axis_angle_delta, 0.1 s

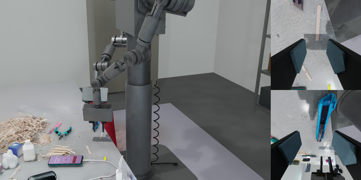R 253 -125 74, 19 36 -91, -92 39 -4, 59. L 285 85 65, -7 -17 -98, -90 43 -1, 38. Base. Camera 711 1634 874, -36 -87 -34, -92 38 0

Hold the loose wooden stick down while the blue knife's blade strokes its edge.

right position: -0.3 0.0 -0.3; rotation: 0.34 0.78 -0.52 0.8; gripper: 5.8
left position: -0.2 -0.3 0.0; rotation: 0.06 0.00 -1.00 0.2; gripper: 3.6
base: 0.0 0.0 0.0
